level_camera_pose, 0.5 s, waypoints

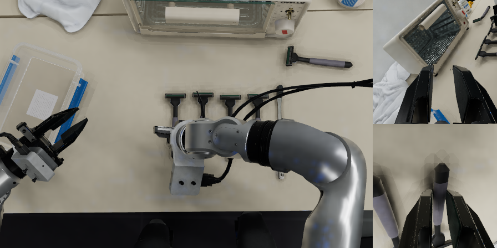R -52 826 107, -30 95 8, -95 -30 2, 12. L -205 718 133, 78 3 62, 48 60 -64, 20. Camera 842, -4 99 17, 100 4 0
R487707277470595508405470502012 L449679283578503562548560436020

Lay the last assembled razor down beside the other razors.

R487706277470595508405470502026 L449679283578503562548560436018
